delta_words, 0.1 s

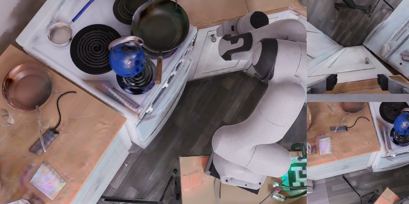R 362 1527 703, -7 96 27, -99 -4 -10, 76. Camera 1569, 0 97 25, 100 0 0

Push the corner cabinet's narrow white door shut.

done
